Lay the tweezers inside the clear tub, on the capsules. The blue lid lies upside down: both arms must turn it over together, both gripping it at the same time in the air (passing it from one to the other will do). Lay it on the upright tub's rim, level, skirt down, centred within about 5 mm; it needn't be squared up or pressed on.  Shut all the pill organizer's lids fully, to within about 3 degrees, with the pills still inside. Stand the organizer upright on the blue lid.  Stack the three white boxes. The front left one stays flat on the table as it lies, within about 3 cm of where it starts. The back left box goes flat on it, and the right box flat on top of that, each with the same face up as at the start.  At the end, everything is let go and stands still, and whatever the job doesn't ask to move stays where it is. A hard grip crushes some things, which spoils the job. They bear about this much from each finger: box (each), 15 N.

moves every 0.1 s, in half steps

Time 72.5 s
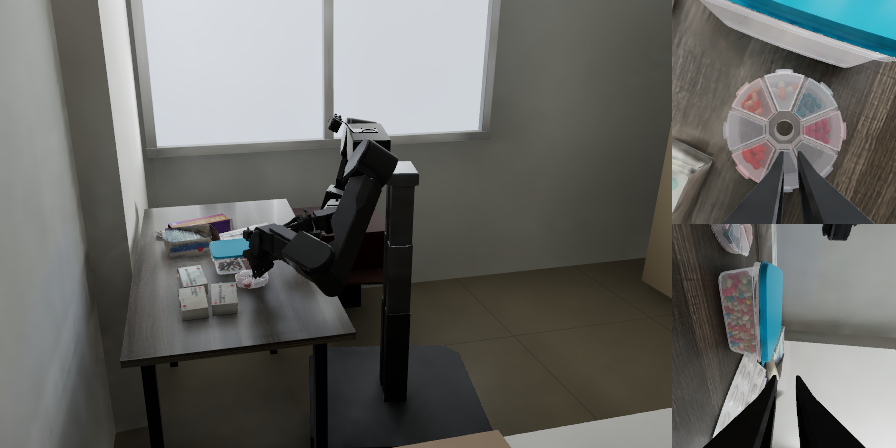C520 R455681732405508470493400494017e496679826 L440700681475591534579500561011e494650598

L502478508
L500474508
L498474506e504504500
L500480506
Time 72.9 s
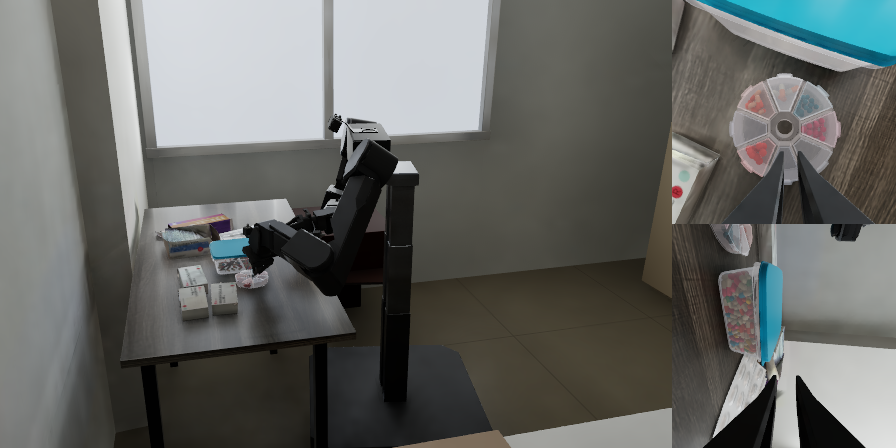C520 R455681732405508470493400494017e496679826 L440698681475591533579500561011e494650598

L502488508
L505496508
L505496508
L505496508
L506498504
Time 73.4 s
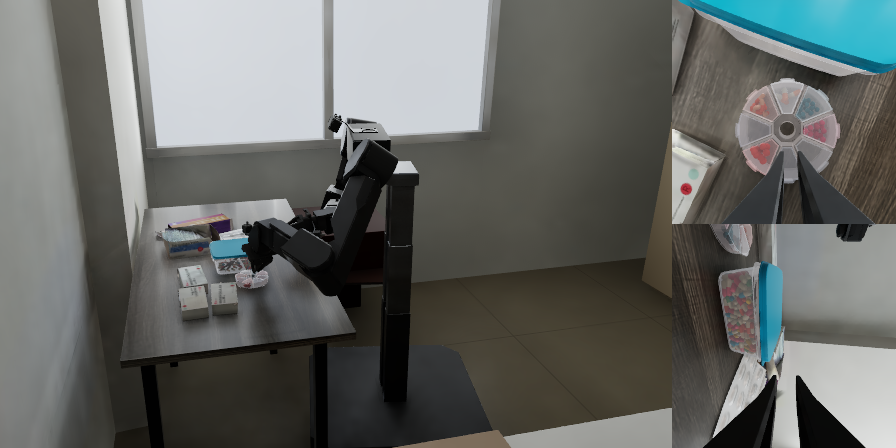C520 R455681732405508470493400494017e496679826 L439696681473590534579501561011e494650598

L504502502
L504502502
hold
hold
hold
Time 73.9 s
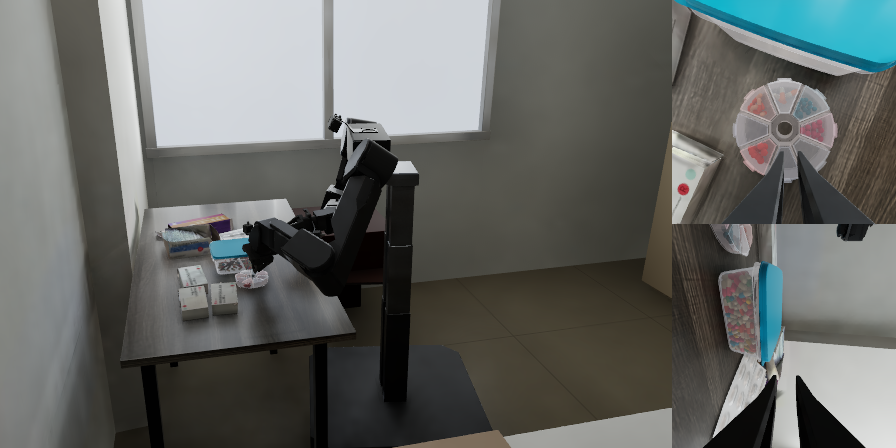C520 R455681732405508470493400494017e496679826 L440696681474590534580500561011e494650598

L500482500500498498540
L502464498498498498540
L500462496492494498540
L499466490486490493540
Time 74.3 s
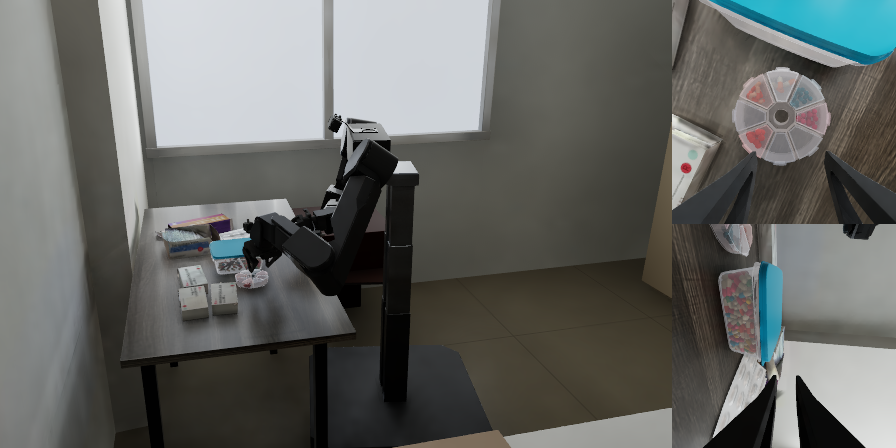C520 R455681732405508470493400494017e496679826 L442693679478593528577499564065e493649598

L498474494488494495540
L498480500492496496527e468468500
L498488500496498498511e474470496
L494490498
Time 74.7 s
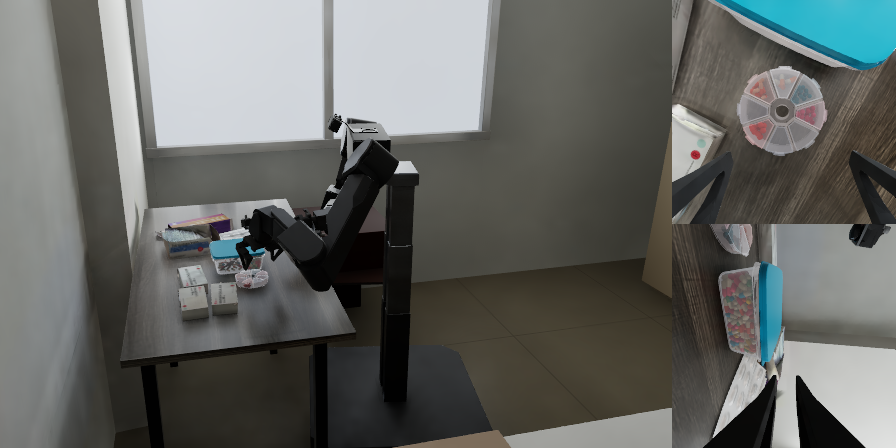C520 R455681732405508470493400494017e496679826 L443690680481595524575499566099e489646599

L496496492
L496498492
L496498494
L498498494
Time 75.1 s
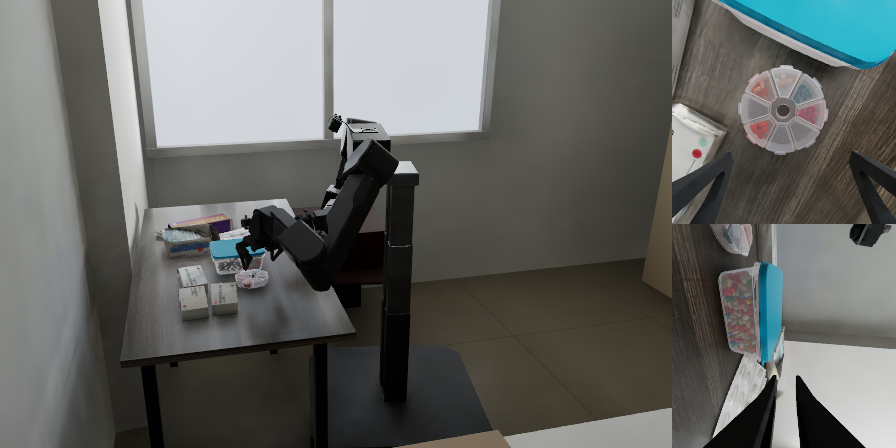C520 R455681732405508470493400494017e496679826 L443690679481595523575499567099e489646598

L498498496
hold
hold
hold
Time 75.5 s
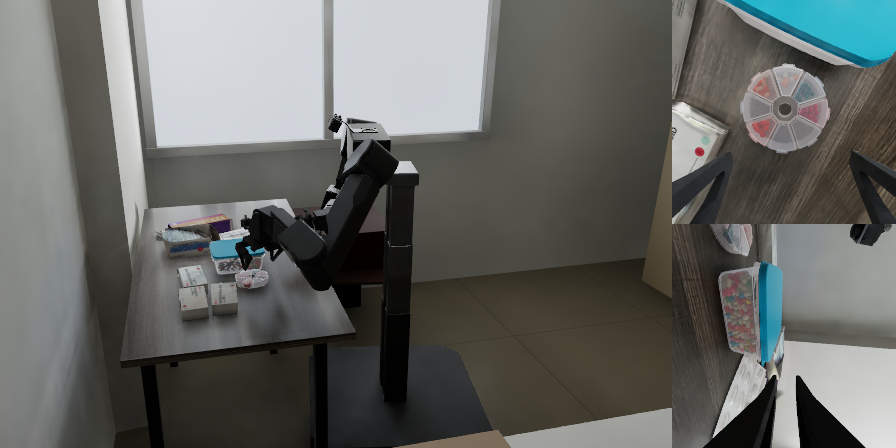C520 R455681732405508470493400494017e496679826 L442689679480595523575499567099e489646598

hold
hold
L496516498500506500500
L492532496500512500500
L489556485496510498500
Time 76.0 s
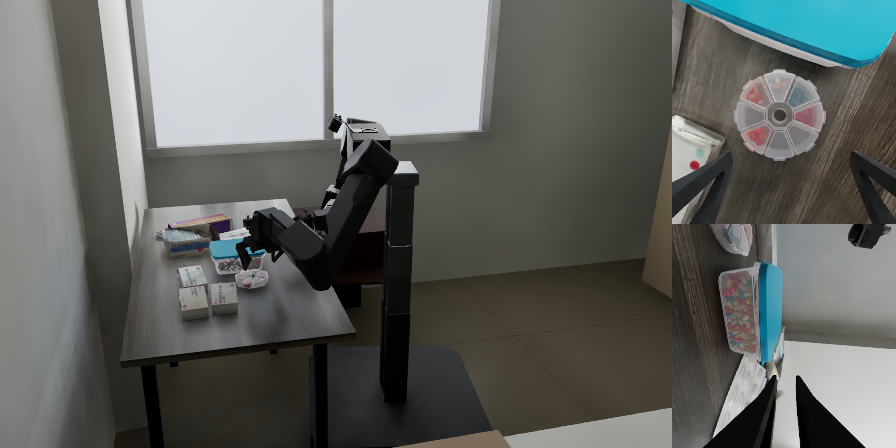C520 R455681732405508470493400494017e496679826 L442692680480595526580500560099e489646598

L487566481496506496500e496496500
L491552483e496494500
L495542482494498498500
L491534489
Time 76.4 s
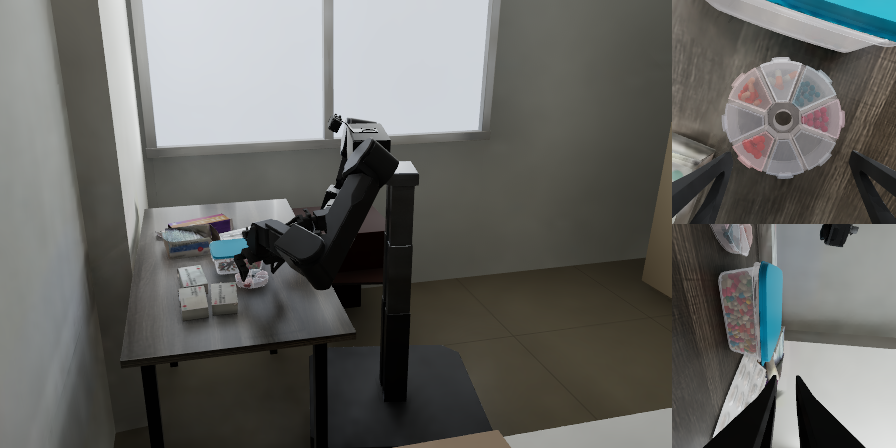C520 R455681732405508470493400494017e496679826 L441700679483595526582499558099e488645598

L495536492
L494526500
L496520506
L495516514
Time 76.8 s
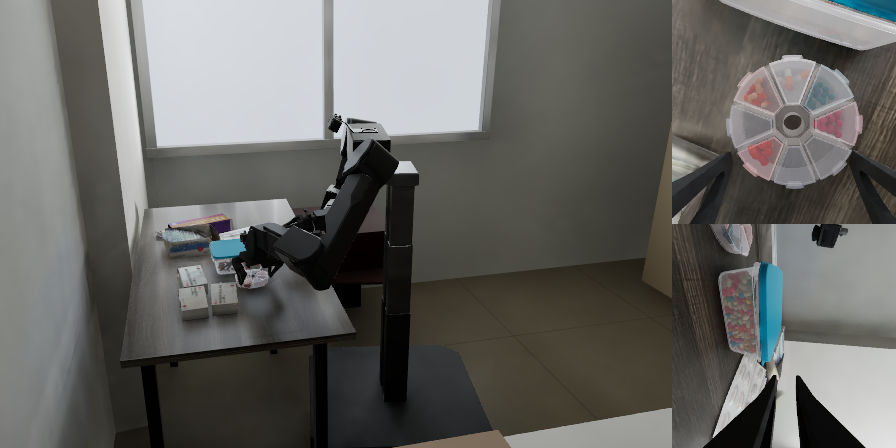C520 R455681732405508470493400494017e496679826 L439702678481595525581500559099e488646599

L493514516
L491512513
L489512511
L491512509
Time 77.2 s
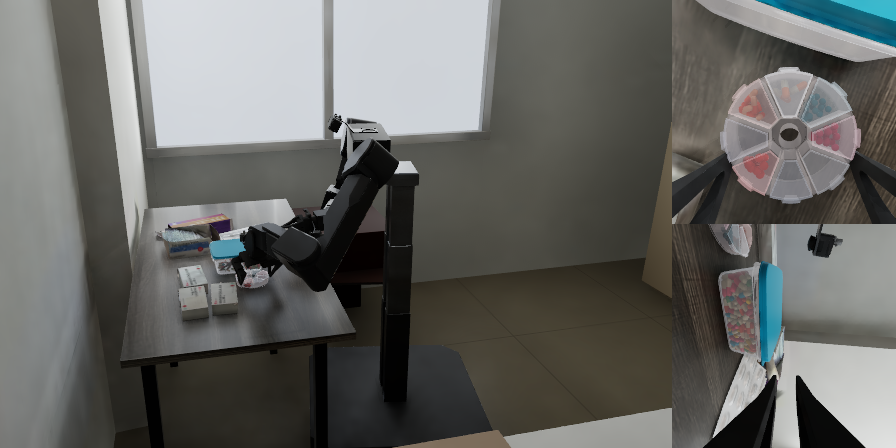C520 R455681732405508470493400494017e496679826 L439703681483595526581499558099e486648601

L494510504
L496508502
L496506500
L496506500
L496506500
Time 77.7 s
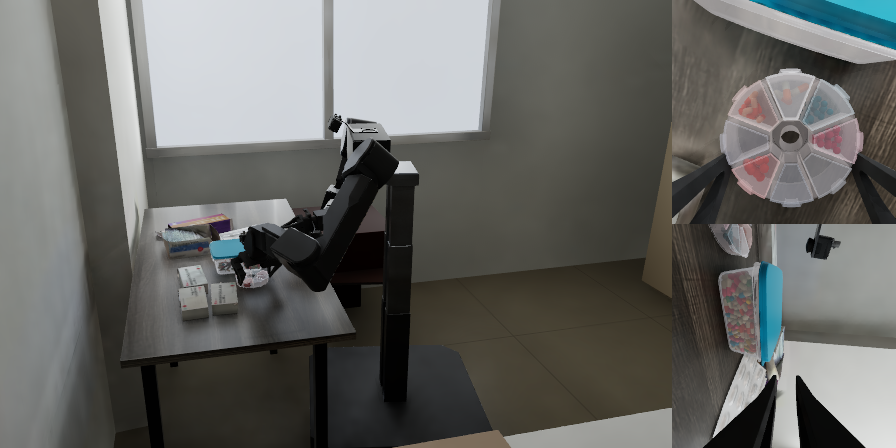C520 R455681732405508470493400494017e496679826 L438704682482595525581500558099e485648601

L496506502
L498504500
hold
hold
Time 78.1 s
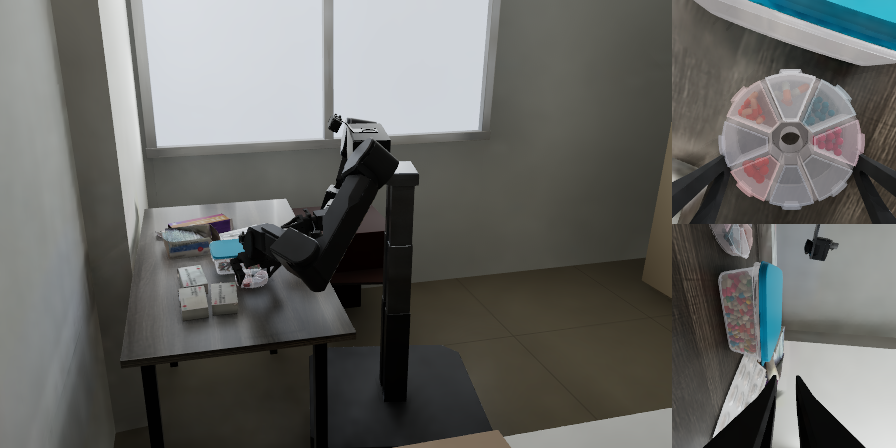C520 R455681732405508470493400494017e496679826 L438704682482595525581500558099e485648602

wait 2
L500502500500500500495
L500500500500500500495
L500500500500500500491
L500500500500500500495
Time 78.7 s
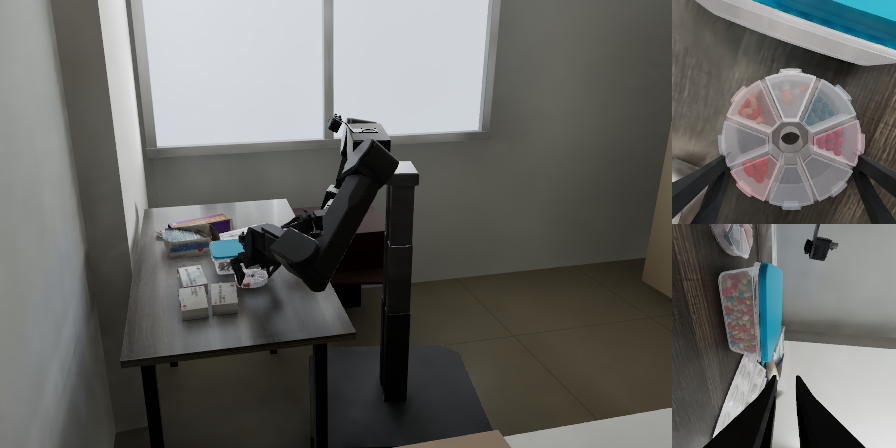C520 R455681732405508470493400494017e496679826 L438704682482595525581500559098e485648602

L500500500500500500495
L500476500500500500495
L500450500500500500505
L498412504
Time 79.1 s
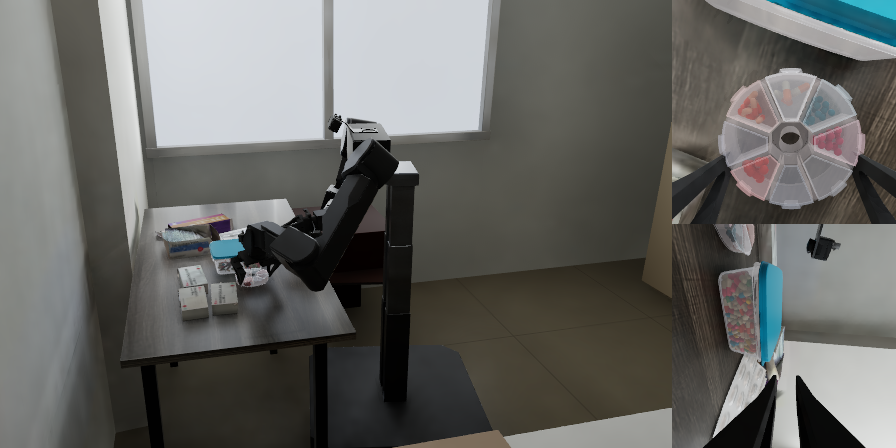C520 R455681732405508470493400494017e496679826 L439701681485596523581499559098e484647602

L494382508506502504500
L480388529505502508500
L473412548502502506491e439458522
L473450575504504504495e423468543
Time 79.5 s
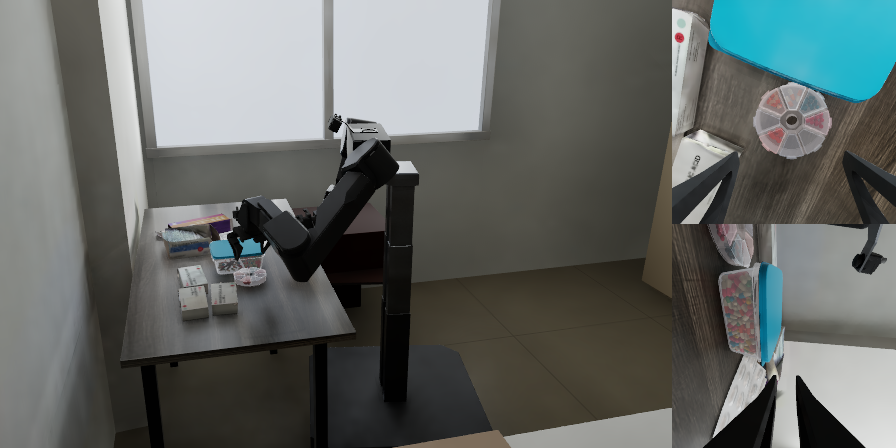C520 R455681732405508470493400494017e496679826 L434683686482596523579500561086e478641603

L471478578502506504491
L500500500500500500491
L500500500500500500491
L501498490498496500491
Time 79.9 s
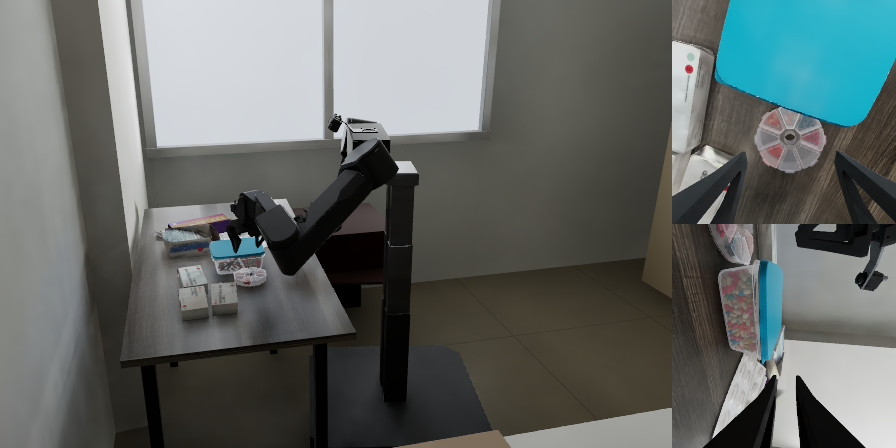C520 R455681733405508471493400494017e497679826 L432682691482596523580500560072e471639607

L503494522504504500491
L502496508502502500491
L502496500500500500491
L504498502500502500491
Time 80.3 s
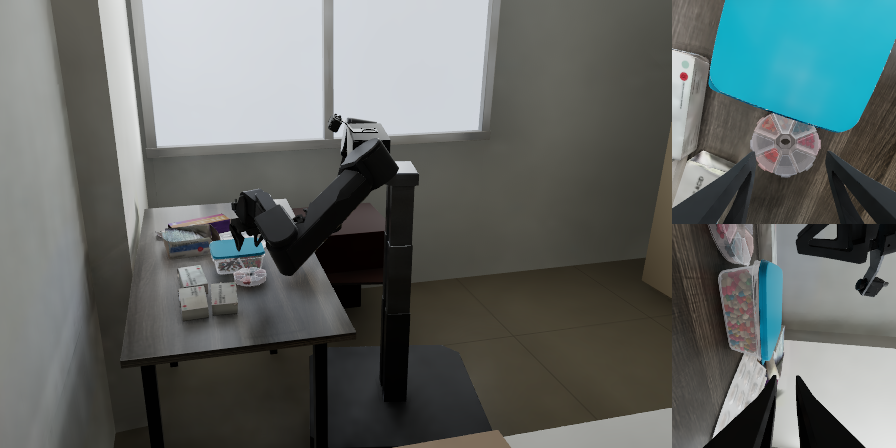C520 R455681733405508470493400494017e497679826 L432681693482595524580500559057e470639608

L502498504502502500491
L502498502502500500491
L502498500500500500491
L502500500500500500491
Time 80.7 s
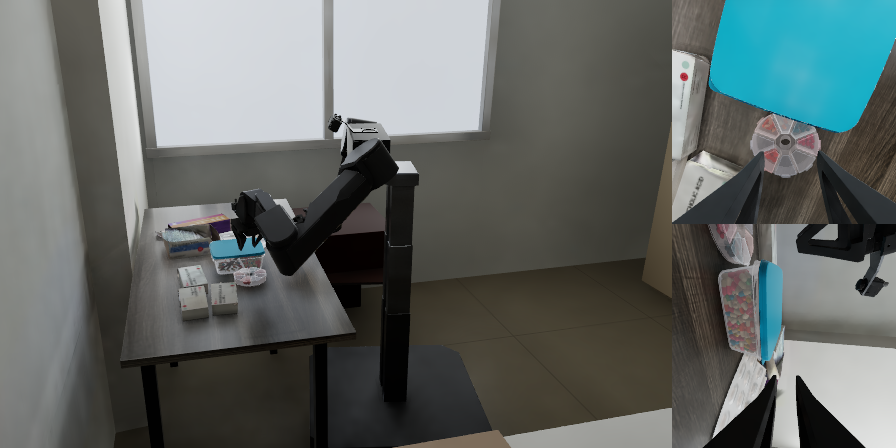C520 R455681733405508470493400494017e497679826 L432681693482595524580500559042e470639608

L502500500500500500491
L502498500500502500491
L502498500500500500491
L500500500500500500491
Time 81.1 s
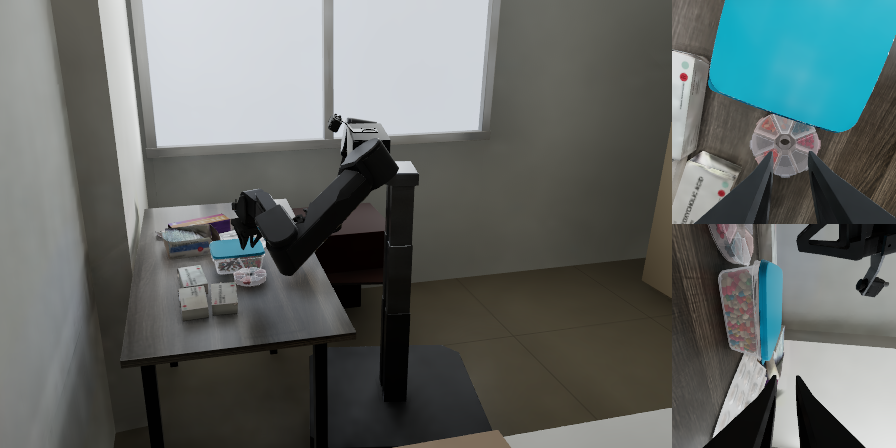C520 R455681733405508470493400494017e497679826 L432681693482595524581500559027e470639608

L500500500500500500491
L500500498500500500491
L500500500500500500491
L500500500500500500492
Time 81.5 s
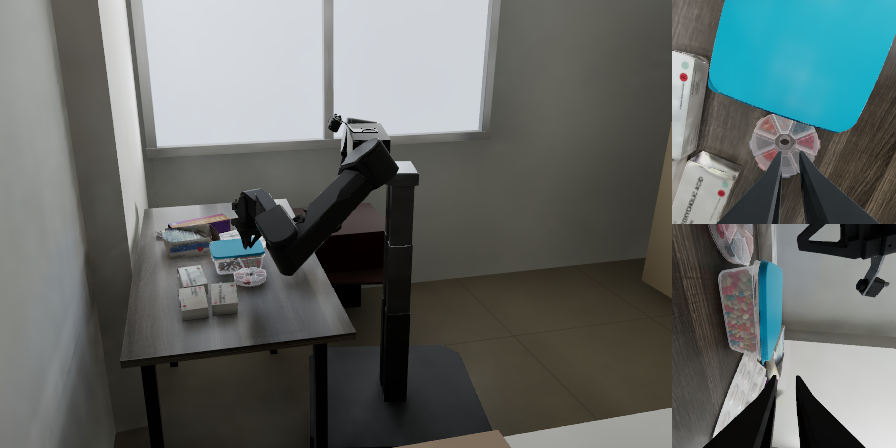C520 R455681733405508470493400494017e497679826 L432681693482595524581500559014e470639608

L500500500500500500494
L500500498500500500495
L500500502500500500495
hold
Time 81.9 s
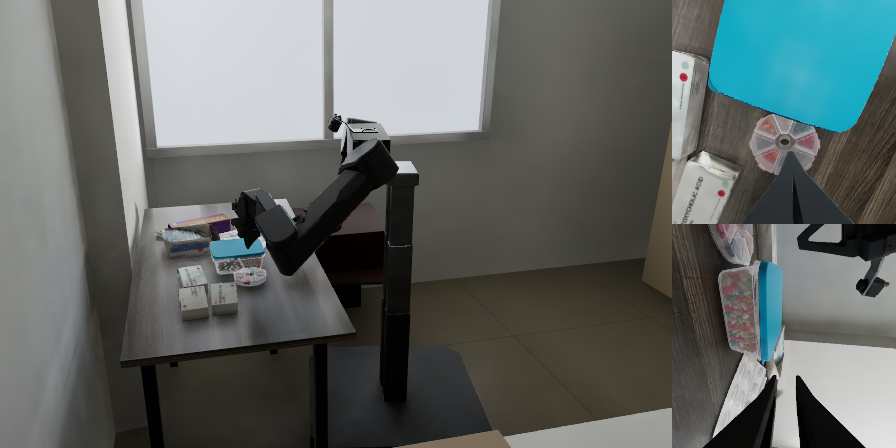C520 R455681733405508470493400494017e497679826 L432681693482595524581500559000e470639608

hold
hold
L509510488500498500540
L517518475502494500540
L524526465500492500540
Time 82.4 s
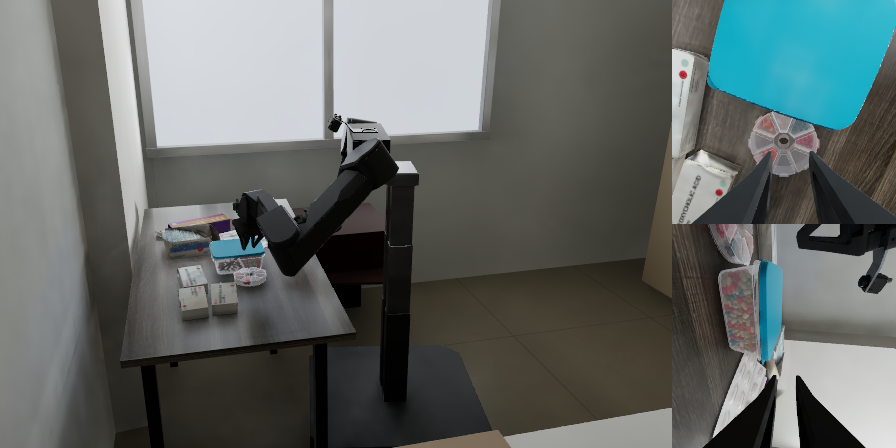C520 R455681733405508471493400494017e497679826 L433682691481595525580500560037e472639607

L526530461498492500540e526478469
L522524473500494500540e515472477
L520516473496498498540
L509506486498498498525
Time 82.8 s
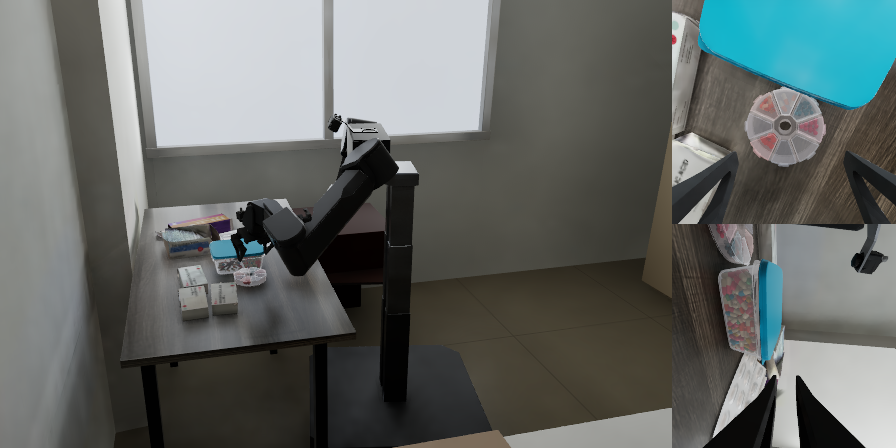C520 R455681733405508471493400494017e497679826 L437686686480595524577500563094e476636602

L509508490498498498510
L511510489500496498500
L511512485e507482488
L513514481e507480488
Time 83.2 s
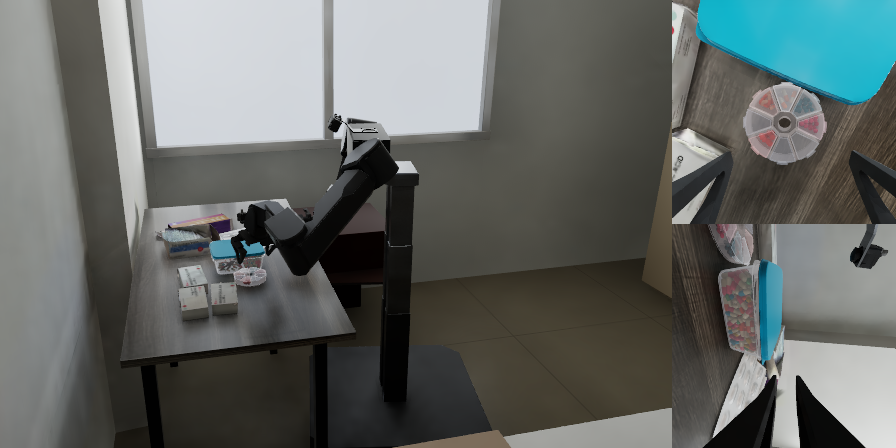C520 R455681733405508471493400494017e497679826 L438687685479594525576500565099e477636601

L513512481496498498500
L505504486
L504504492
L502504494
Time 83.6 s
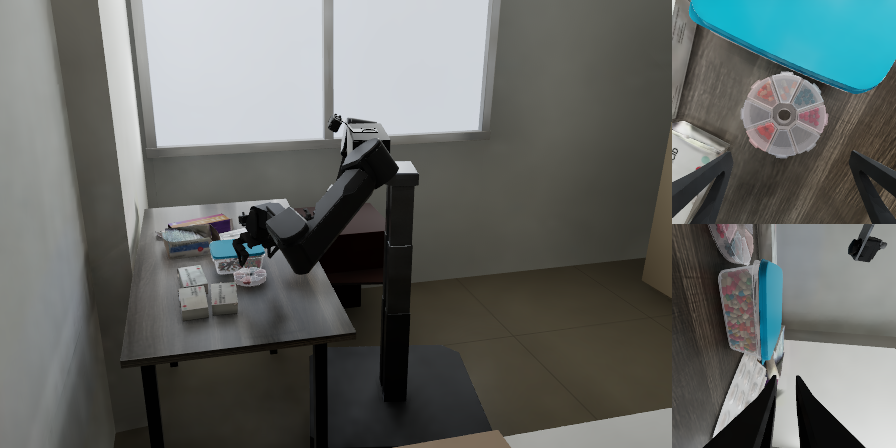C520 R455681733405508471493400494017e497679826 L440689683480595524576499565099e478634600

L502504494
L502504494
L502504494
L502504494
L502502496
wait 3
L496520494500504500500
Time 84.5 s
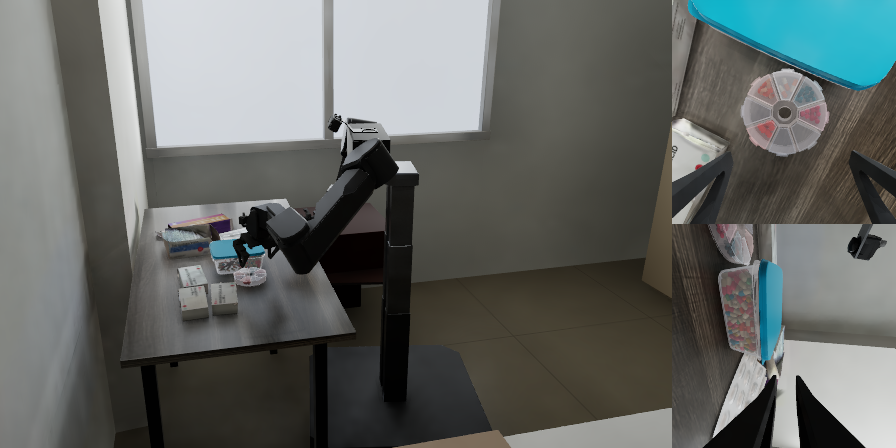C520 R455681733405508471493400494017e497679826 L440689683480595525577500564099e479634600

L497538490500510500500
L493560482496508498500
L493570478496504496500
L499554484
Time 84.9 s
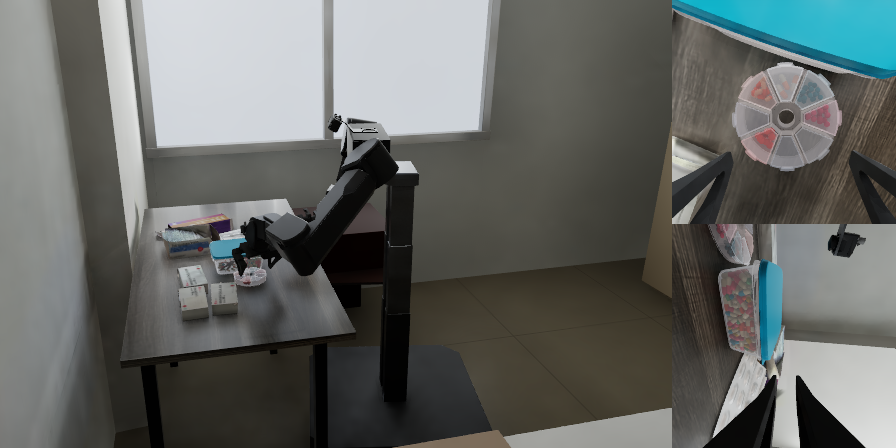C520 R455681733405508471493400494017e497679826 L439698682480595526581501559099e480635599

L499544490
L498542496
L502542498
L498526504
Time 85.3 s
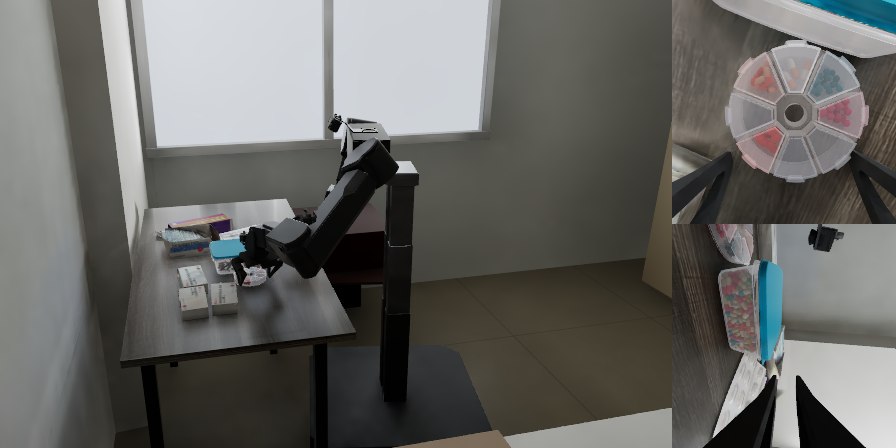C520 R455681733405508471493400494017e497679826 L439704680480595525580501560099e480637600

L491514516
L489508521
L489508519
L489506513
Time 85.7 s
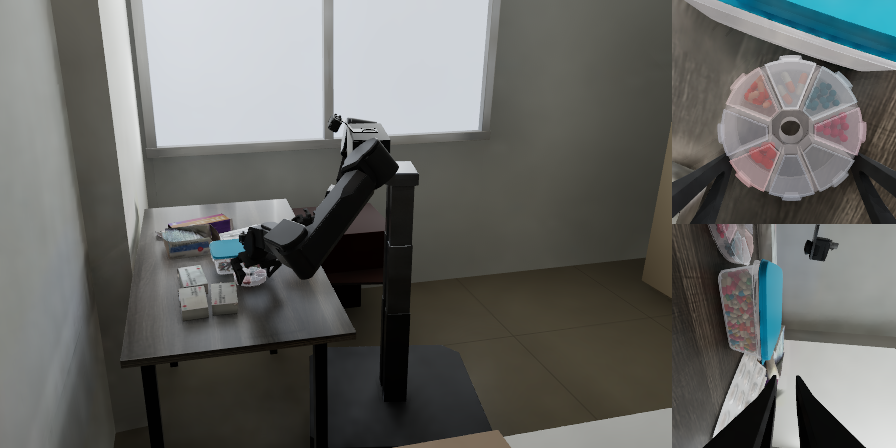C520 R455681733405508471493400494017e497679826 L438705683481595525581500559099e478639602

L487506511
L487504513
L489504513
L491504510
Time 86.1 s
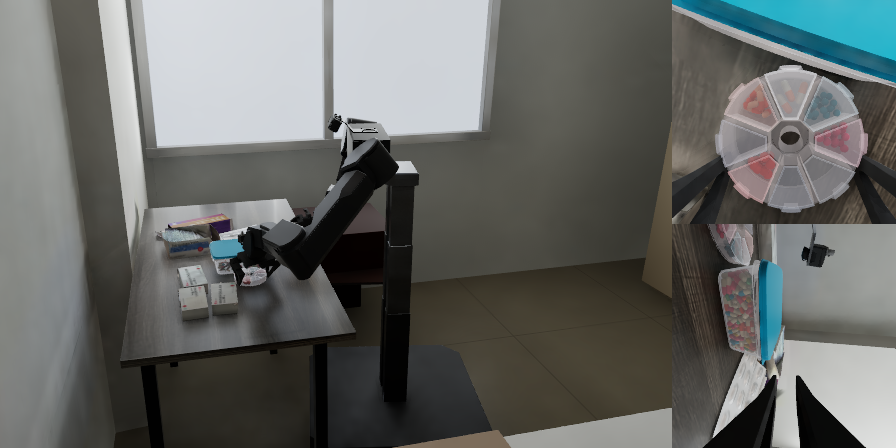C520 R455681733405508471493400494017e497679826 L437705684482595525581500559099e477640603

L494504506
L494502504
L496502506
L496502506
L496502506
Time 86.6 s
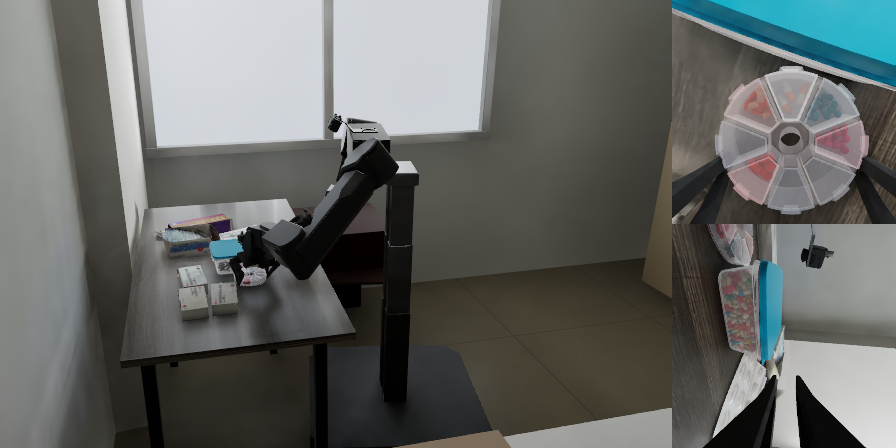C520 R455681733405508471493400494017e497679826 L436705685482595525581500559099e476640604

L496502504
L496502500
hold
hold
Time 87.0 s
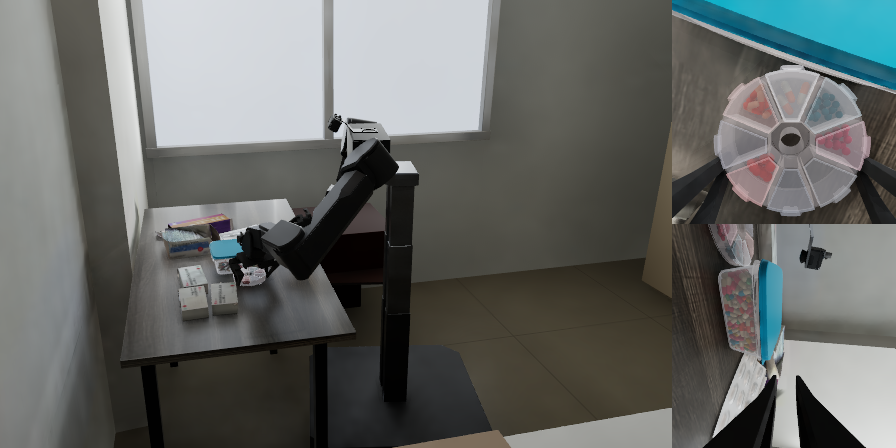C520 R455681733405508471493400494017e497679826 L436706685482595525580500559099e476640604

hold
hold
L500498502500502500495
L500498502500502500495
L498498500500500502491
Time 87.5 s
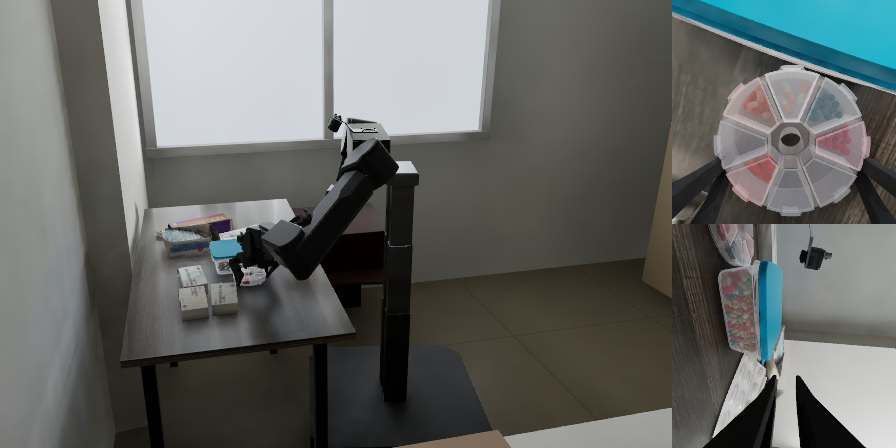C520 R455681733405508471493400494017e497679826 L436706685482595525581500559098e476640604

L498498500500500502495
L500500500500500500495
L500500500500500500495
L500500500500500500505
L502488492
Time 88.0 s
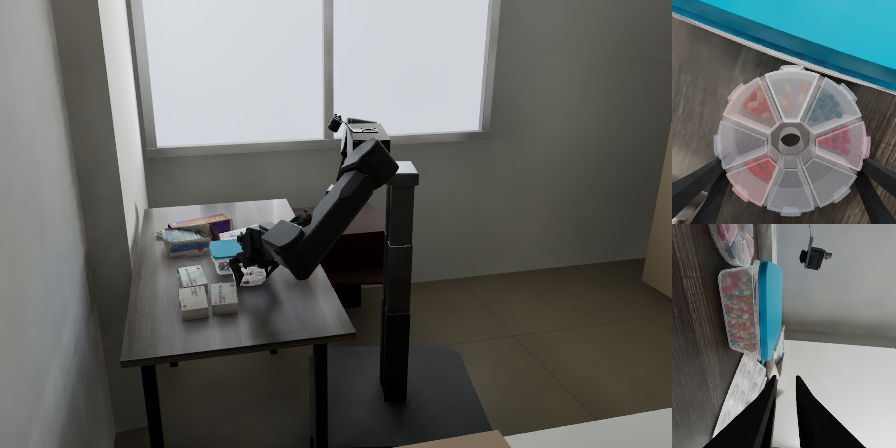C520 R455681733405508471493400494017e497679826 L436706685482595525581500559098e476640604

L505478484
L509472476
L516470469
L509478480
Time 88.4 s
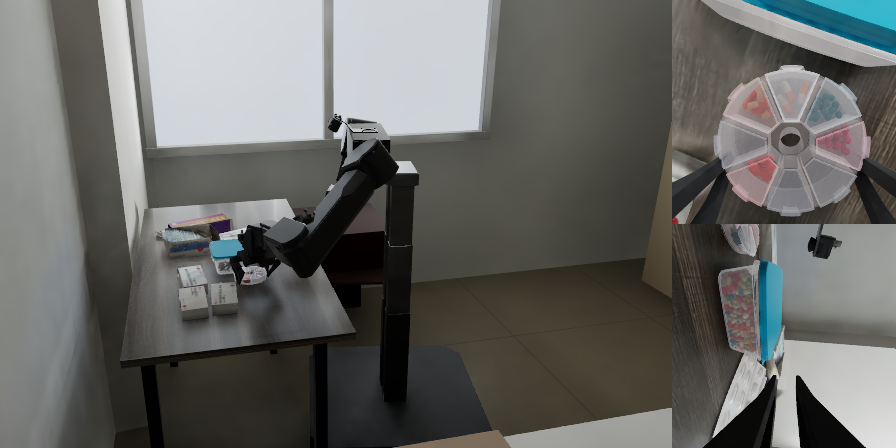C520 R455681733405508471493400494017e497679826 L437703681482595524581501559098e478637601

L502486494
L502492502
L504492502
L504492502
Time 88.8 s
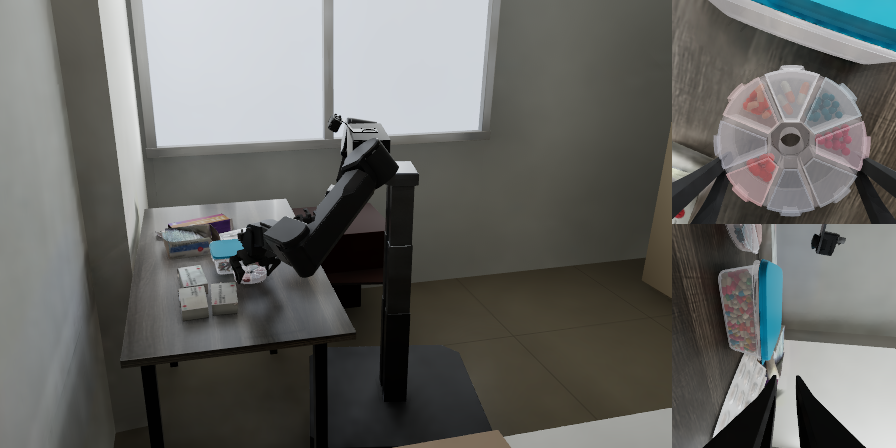C520 R455681733405508470493400494017e497679826 L437702680481595524580501559098e479636600

L502494502
hold
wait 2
L500476498
L500454498
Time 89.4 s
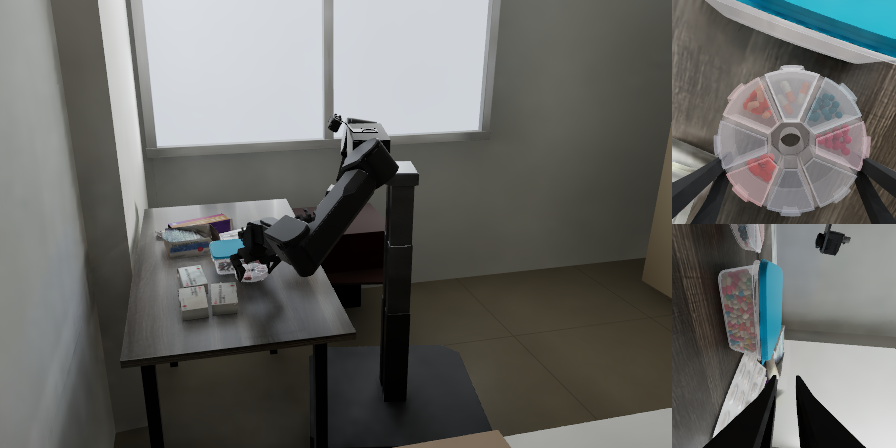C520 R455681733405508470493400494017e497679826 L438699680483595524580499559098e479635600

L496430502
L498422504
L489434523
L478448541
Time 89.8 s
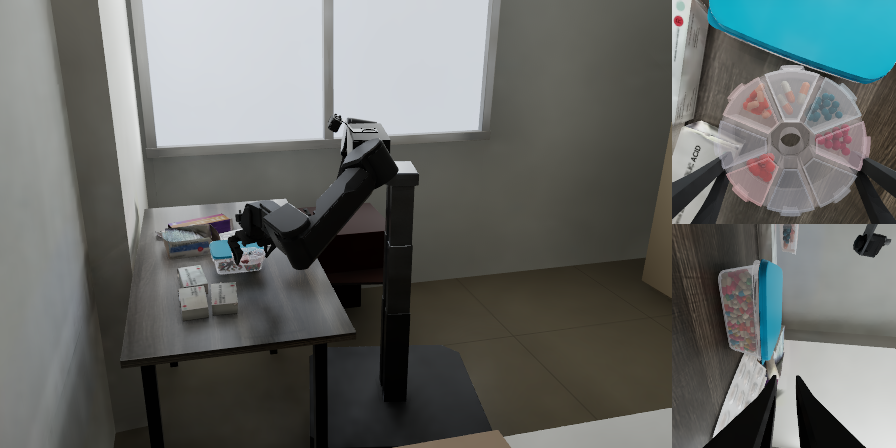C520 R455681733405508470493400494017e497679826 L437685681482596523580500561098e478630599

L472476565
L467494578
L477506551
L471508542
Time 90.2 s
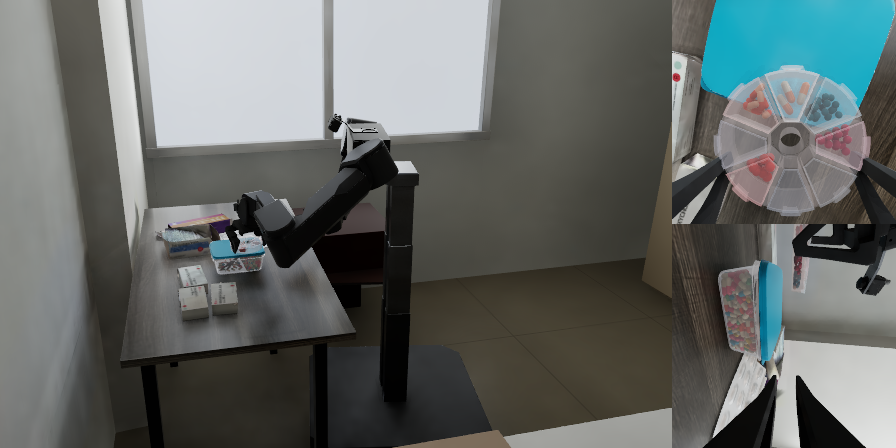C520 R455681733405508470493400494017e497679826 L433682693482595526581499559098e468633608

L463508548e447492549
L469508548e449486545
L480508541
L480514533
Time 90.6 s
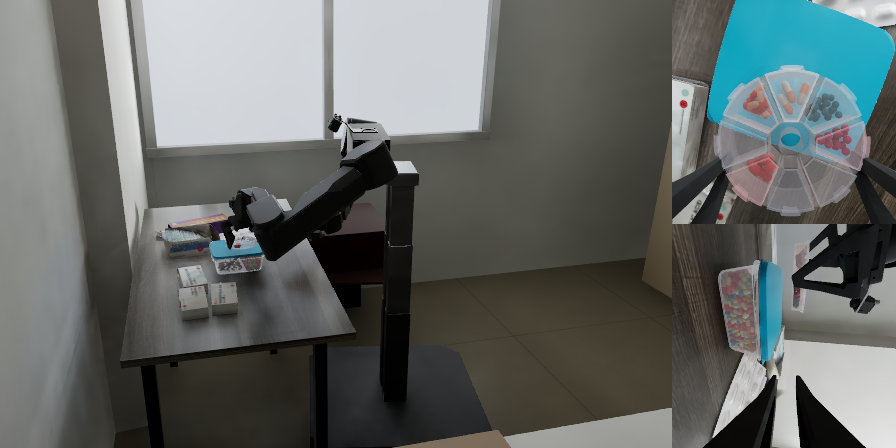C520 R455681733405508470493400494017e497679826 L428682700481595526581501559098e461631614

L478514539
L484510535
L487510523e474484529
L487510519e477480525
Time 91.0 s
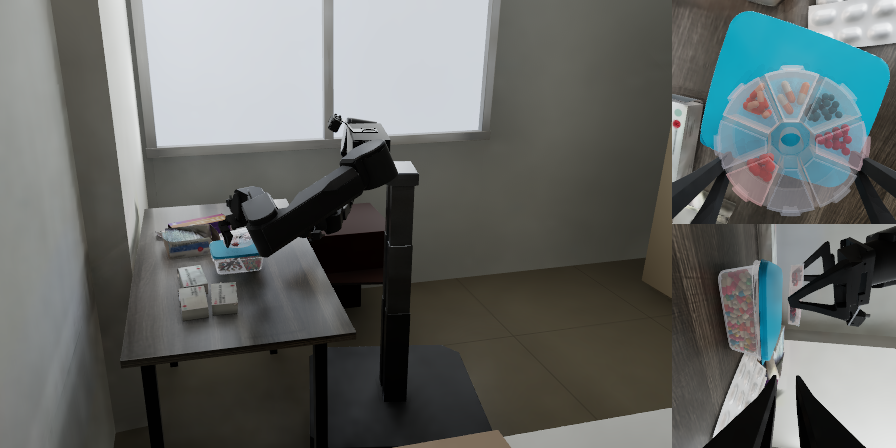C520 R455681733405508470493400494017e497679826 L425683706482595526580499559098e457631619

L487506517
L491510520
L493512516
L491512516
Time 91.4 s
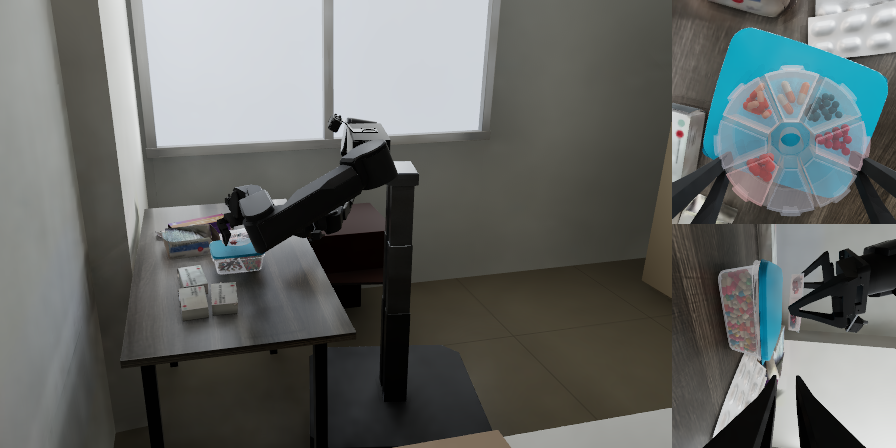C520 R455681733405508470493400494017e497679826 L423683709481595525581500559098e454629623

L491510516e483486521
L493510512e485486515
L494506504
L498510502
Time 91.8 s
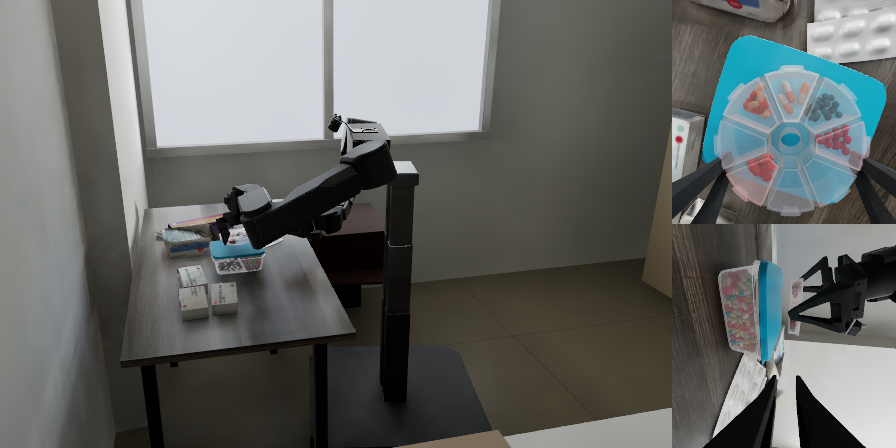C520 R455681733405508470493400494017e497679826 L422683711482595525581500559098e452627624

L498510502
L498510502
L500510502
L500508504
L502504504
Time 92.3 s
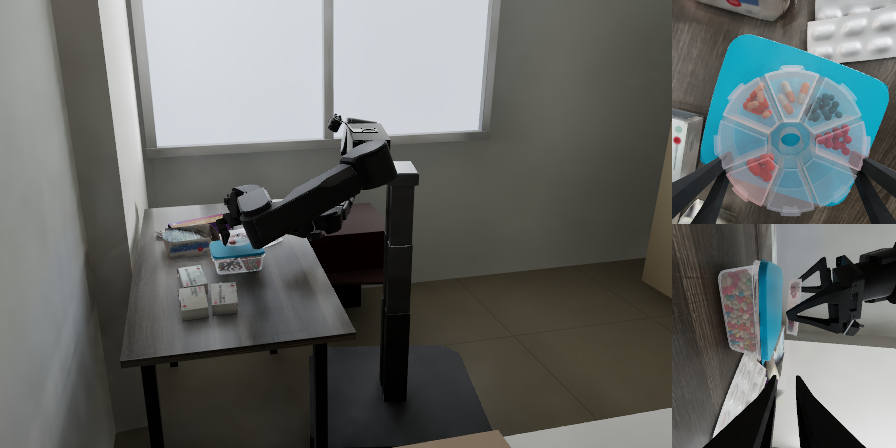C520 R455681733405508470493400494017e497679826 L422683711482595525581500559098e452627625

L500504502
hold
hold
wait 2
L500508502
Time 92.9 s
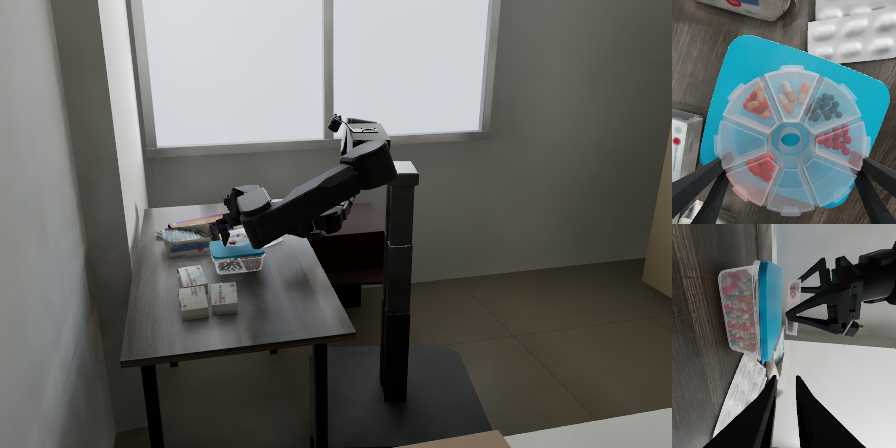C520 R455681733405508470493400494017e497679826 L422684711482595525581500559098e452628625

L500514502
L500518502
L502520502
L504520500
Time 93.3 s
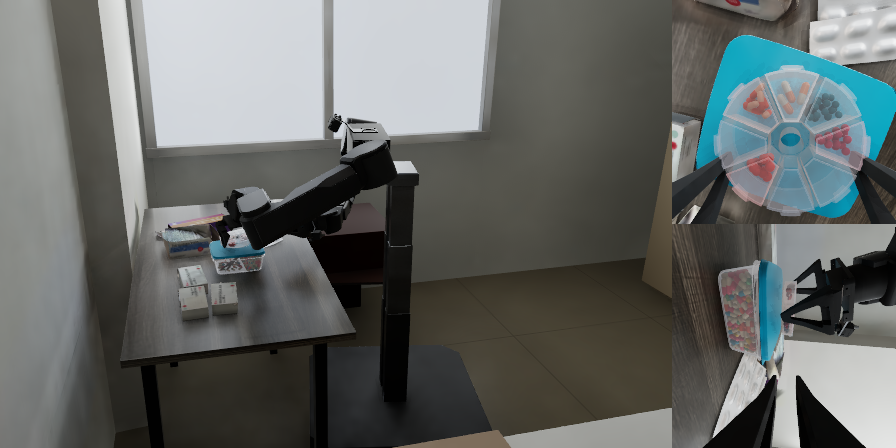C520 R455681733405508470493400494017e497679826 L422685712481595525580500559098e452628626

L504520500
L502518498
L502512498
L502506500
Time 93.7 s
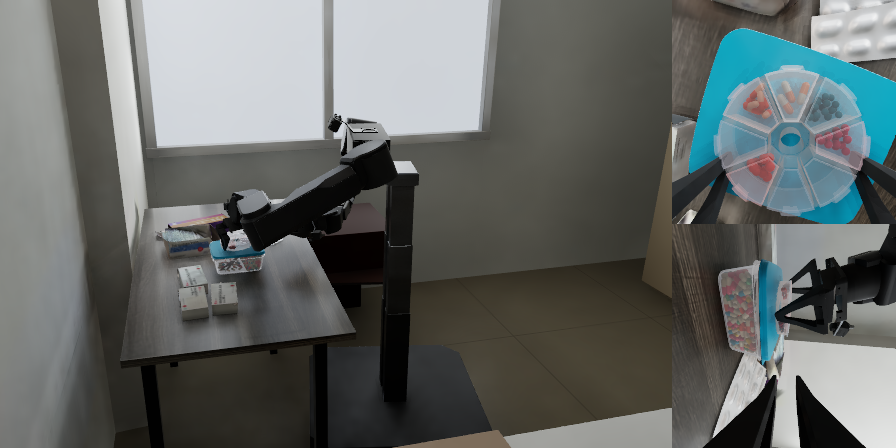C520 R455681733405508470493400494017e497679826 L422688712481595525580500560098e452629626

L502504500
L502504500
L502504500
L502504500
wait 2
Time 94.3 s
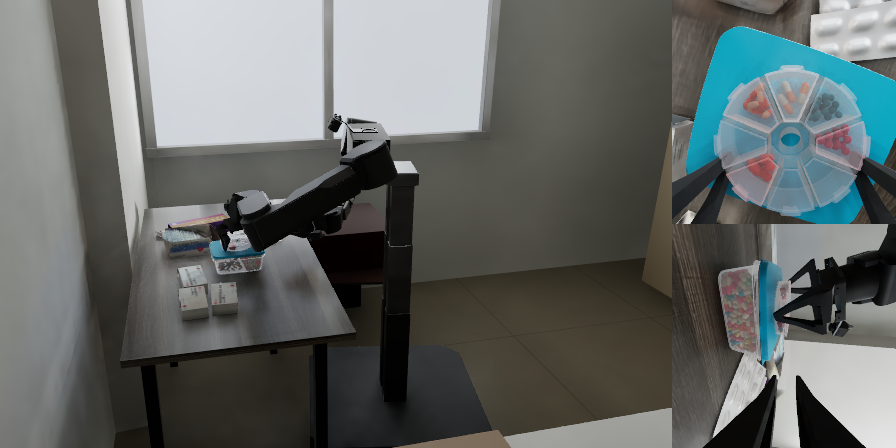C520 R455681733405508470493400494017e497679826 L422688712481595525580500560098e452630626

hold
hold
L500500500500500500514
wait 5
L507498490
L513496483
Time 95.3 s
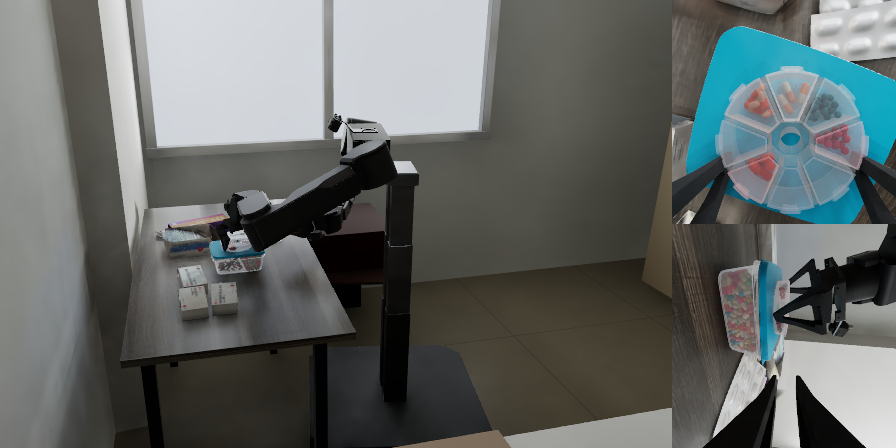C520 R455681733405508470493400494017e497679826 L422688712481595525580500560099e452630626

L517494477
L522492471
L519470477
L517446483
